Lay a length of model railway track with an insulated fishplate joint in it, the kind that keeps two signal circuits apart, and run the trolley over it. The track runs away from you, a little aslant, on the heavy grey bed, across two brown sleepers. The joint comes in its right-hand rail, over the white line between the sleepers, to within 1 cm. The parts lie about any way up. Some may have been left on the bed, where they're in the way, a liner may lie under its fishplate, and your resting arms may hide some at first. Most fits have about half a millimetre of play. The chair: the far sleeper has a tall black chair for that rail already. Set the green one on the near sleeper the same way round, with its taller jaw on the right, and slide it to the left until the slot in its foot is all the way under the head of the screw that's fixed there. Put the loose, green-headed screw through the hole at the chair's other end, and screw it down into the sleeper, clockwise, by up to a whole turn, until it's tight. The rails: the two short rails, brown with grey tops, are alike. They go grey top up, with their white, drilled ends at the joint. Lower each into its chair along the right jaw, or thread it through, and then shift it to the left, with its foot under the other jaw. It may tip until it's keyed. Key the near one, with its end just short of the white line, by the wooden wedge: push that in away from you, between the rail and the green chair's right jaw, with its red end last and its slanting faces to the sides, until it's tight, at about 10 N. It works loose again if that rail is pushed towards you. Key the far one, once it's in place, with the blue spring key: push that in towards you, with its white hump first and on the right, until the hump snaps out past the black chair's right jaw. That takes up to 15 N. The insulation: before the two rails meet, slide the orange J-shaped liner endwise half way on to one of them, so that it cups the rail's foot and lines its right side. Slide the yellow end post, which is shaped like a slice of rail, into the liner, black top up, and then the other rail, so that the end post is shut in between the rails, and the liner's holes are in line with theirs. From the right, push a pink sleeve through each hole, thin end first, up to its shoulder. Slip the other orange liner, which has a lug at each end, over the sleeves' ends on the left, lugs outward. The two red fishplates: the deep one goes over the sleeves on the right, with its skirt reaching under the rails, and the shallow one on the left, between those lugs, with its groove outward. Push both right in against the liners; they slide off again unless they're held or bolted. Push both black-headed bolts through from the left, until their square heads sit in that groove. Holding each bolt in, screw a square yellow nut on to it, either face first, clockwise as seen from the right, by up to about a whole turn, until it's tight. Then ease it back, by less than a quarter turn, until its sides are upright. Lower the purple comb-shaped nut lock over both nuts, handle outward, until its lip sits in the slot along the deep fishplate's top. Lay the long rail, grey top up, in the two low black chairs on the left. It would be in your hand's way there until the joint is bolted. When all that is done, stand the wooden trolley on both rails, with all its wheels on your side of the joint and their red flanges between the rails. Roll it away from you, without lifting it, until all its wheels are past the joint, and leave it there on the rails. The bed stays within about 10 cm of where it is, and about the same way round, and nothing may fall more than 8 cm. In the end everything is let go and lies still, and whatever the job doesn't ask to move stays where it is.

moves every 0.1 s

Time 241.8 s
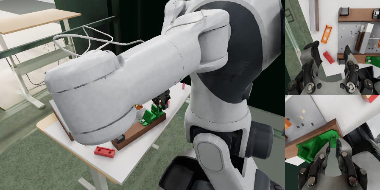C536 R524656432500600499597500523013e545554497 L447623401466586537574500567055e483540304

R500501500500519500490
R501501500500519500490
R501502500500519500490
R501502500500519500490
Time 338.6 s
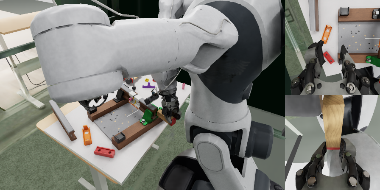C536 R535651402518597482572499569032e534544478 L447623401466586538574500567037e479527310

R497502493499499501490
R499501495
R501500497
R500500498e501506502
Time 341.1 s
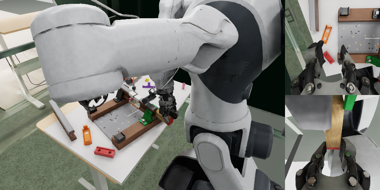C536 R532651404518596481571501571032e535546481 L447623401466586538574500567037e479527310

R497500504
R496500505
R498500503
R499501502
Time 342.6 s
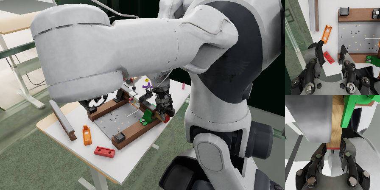C536 R529651407518596480571501571032e535544482 L447623401466586538574500567037e479527310

R497500503
hold
hold
hold
R498500502
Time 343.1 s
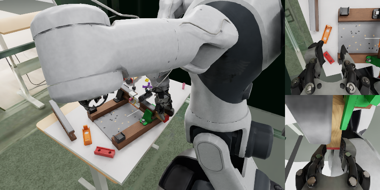C536 R528651408518597481571501571032e535543482 L447623401466586538574500567037e479527310

R496500504
R495500505499499500490
R494500506
R492500507e499491498
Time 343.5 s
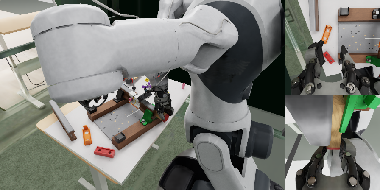C536 R528651409519596479570502572032e535543482 L447623401466586538574500567037e479527310

R491500508e498490496
R492501507
R497500501
hold
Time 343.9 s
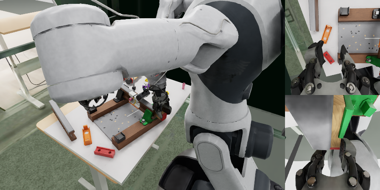C536 R526651411518596480570502571032e535541482 L447623401466586538574500567037e479527310

hold
R498499501
R497499502
R497500502
R496501502
R496501502e499496496
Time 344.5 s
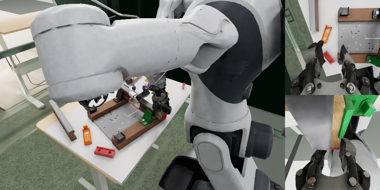C536 R526651411519596480570501572032e535540482 L447623401466586538574500567037e479527310

R497501502e499496496
R497501502
R497501502
R497501502
R497501502
R497501502
R497501502
R497501502
R497501502
R497501502
R497501502
R497501502
R497500502
R496499502
R496500503
R496501503
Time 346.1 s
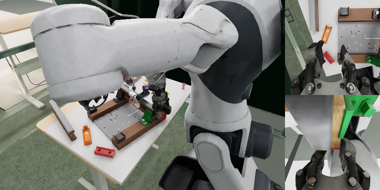C536 R525651411519596479570502572032e535539481 L447623401466586538574500567037e479527310

R497501502
R497501502
R497501502
R497501502
R497501502
R497501502
R497501502
R497501502
R497501502
R497501502
R497501502
R497501502
R497501502
R497500502
R497498503
R496500503
R496501503
R497501503
R497501503
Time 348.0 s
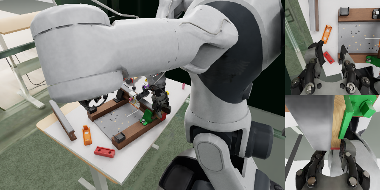C536 R525651412519596479570502572032e535539481 L447623401466586538574500567037e479527310

R497501502
R497501502
R497501503
R497501503
R497501502
R497501502
R497501502
R497501502
R497501502
R497501502
R497501502
R497500503
R497498503
R497500503
R497501503
R497501503
R497501503
R497501503
R497501503
R497501503
R497501503
R497501503
R497501503
R497501503
R497501503
R497501503
R497501503
R497501503
R497500503
R497498503
R497500503
R496501503
R497501503
R497501503
R497501503
R497501503
R497501503e499497497
R497501503e499497497
R497501503
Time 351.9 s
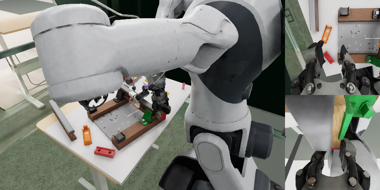C536 R525651412519596479570502572032e535538481 L447623401466586538574500567037e479527310

R497501503
R497501503
R497501503
R497501503
R497501503
R497501503
R498500502
R499500500
R499500501501501501514
R500500501501500500510
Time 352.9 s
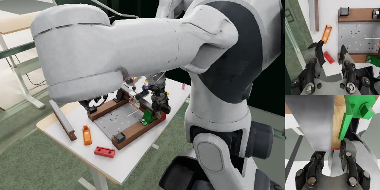C536 R524651412517596480570502571036e535538480 L447623401466586538574500567037e479527310

R500499500500500500508
R503499498
R504499498
R504499498
R504499498
R503499499
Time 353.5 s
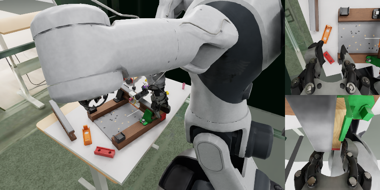C536 R524651412517597480570502571040e535538480 L447623401466586538574500567037e479527310

R503499499
hold
hold
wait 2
R499493501
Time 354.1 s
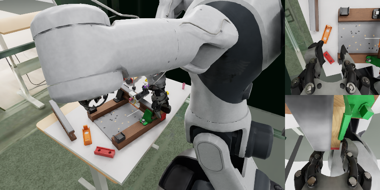C536 R525650412518596480570502571040e535537481 L447623401466586538574500567037e479527310

R497487502
R496476507500500500495
R497467511500499500495
R503461521
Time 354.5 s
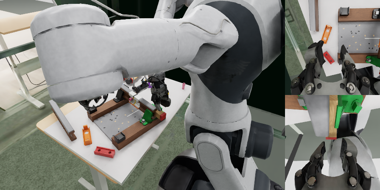C536 R524640416518596480569501572037e538529484 L447623401466586538574500567037e479527310

R510458530500498501500e521452518
R515459536501497500500e527448518
R514462541502497501500
R514473538
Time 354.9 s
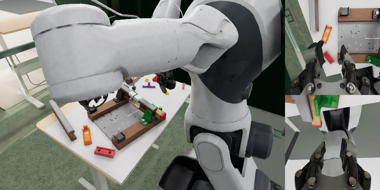C536 R531624429519596481566501575036e548512493 L447623401466586538574500567037e479527310

R514482534500499501500e528471514
R515487532e526470507
R508492523
R508496522501500500500
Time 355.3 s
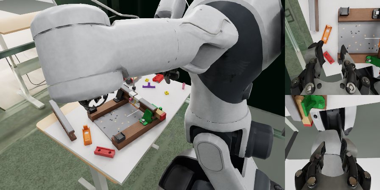C536 R536620440519596482565501576036e558504497 L447623401466586538574500567037e479527310

R513498528500498500500e519486506
R516498533e523483506
R510499523
R510500522
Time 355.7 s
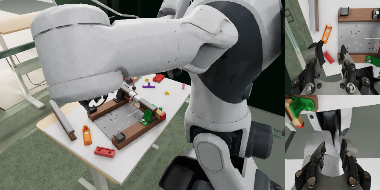C536 R541619450519596482564501577036e565499500 L447623401466586538574500567037e479527310

R514500528500499500500
R516500533e523489507
R510500520e512489498
R510500523502500500500
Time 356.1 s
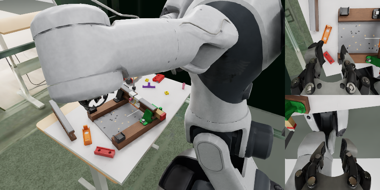C536 R546619460519597482563502578036e572496502 L447623401466586538574500567037e479527310

R514500529
R516500533500499500500
R510500520
R510502520
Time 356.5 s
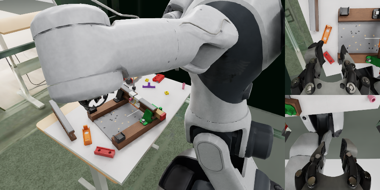C536 R551619471519597483561501579036e579495505 L447623401466586538574500567037e479527310

R514505527
R517507533500500499500
R510504520
R508510518501500500500
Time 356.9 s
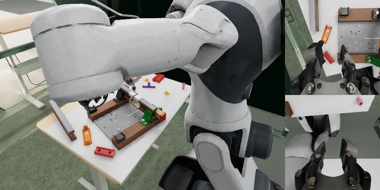C536 R556622481520597484560501580036e584496507 L447623401466586538574500567037e479527310

R511517523
R515522527500499499500
R510514516
R509518512e500514510
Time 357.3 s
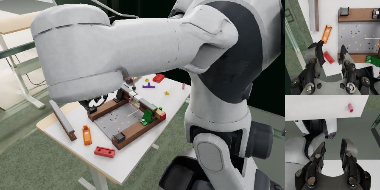C536 R560628489520597485559501581036e584499510 L447623401466586538574500567037e479527310

R509526515e497520514
R512532517499500499500
R509520510
R509521509500499499500
